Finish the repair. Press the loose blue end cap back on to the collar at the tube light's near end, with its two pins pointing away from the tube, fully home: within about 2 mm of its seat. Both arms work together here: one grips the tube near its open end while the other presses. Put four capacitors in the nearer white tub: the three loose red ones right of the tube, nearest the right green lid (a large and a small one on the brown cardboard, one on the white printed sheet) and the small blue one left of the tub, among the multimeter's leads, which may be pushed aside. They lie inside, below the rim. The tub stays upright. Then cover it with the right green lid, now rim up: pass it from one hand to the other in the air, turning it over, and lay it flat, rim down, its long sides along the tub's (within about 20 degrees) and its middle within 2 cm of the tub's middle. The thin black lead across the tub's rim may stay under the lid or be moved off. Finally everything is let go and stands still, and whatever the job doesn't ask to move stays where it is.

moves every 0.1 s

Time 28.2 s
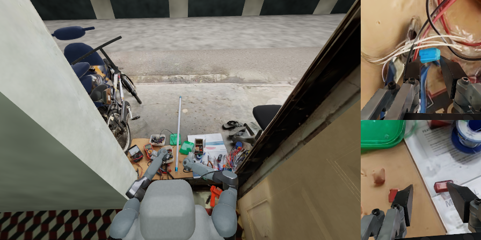C545 R525830426515585551596500471045e578732334 L432830417466593513540502592024e423748324

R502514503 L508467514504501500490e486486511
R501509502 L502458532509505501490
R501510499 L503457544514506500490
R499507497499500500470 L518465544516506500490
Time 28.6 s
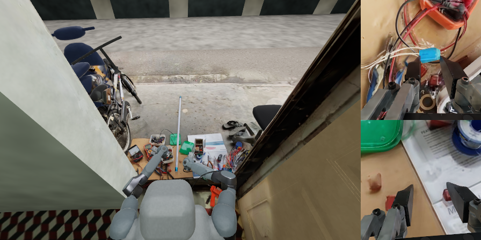C545 R526832428516585551595500470040e577733334 L434816428467590527545490589024e419744327

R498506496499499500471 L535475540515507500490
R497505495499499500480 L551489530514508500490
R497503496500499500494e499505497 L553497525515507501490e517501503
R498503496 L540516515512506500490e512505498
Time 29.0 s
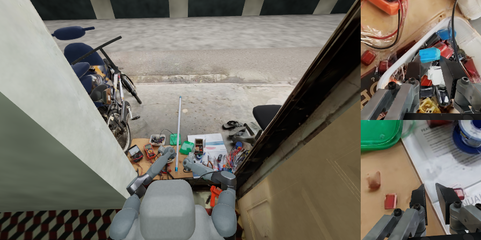C545 R525832427516585551596500471016e576734334 L453814440471583548553472580024e425744328

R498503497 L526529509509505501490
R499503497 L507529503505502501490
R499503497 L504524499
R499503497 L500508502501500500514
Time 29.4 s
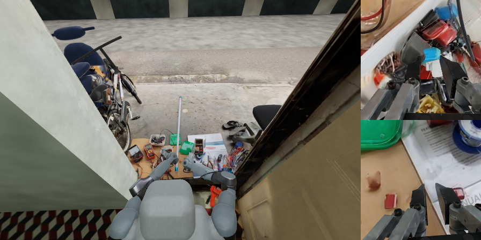C545 R525832427516585551596500471015e576734333 L457824441472580553555468577025e428747326

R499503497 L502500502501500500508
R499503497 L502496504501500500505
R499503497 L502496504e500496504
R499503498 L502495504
